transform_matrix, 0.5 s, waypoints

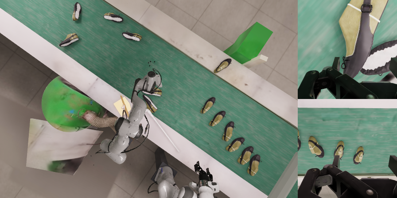R 352 -362 440, 48 0 -88, 1 100 0, 89. L 664 368 128, -20 -12 -97, -68 -70 23, 89. Camera 496 260 1511, 5 4 -100, 57 -82 -1
right matrix: -0.880 0.010 0.475 0.352 0.011 1.000 -0.002 -0.362 -0.475 0.004 -0.880 0.440; gripper: 0.089
left matrix: 0.705 -0.679 -0.202 0.664 -0.706 -0.698 -0.117 0.368 -0.061 0.226 -0.972 0.128; gripper: 0.089

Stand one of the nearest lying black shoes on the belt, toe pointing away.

left matrix: 0.693 -0.689 -0.213 0.666 -0.718 -0.686 -0.116 0.361 -0.066 0.234 -0.970 0.091
